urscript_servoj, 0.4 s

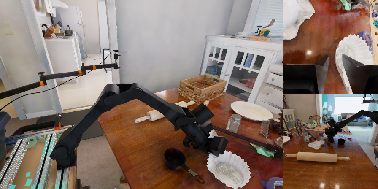R joints -14 134 98 -11 12 -40, 571 -178 37, 60 -36 -71, 17 -81 56, 28. Camera 151 -478 524, 30 84 -46, 94 -33 1
servoj([-0.2405, 2.3315, 1.7092, -0.1946, 0.2082, -0.6984])
rq_move(172)

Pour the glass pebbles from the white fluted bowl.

servoj([-0.2428, 2.3350, 1.7109, -0.1886, 0.2054, -0.7049])
rq_move(255)
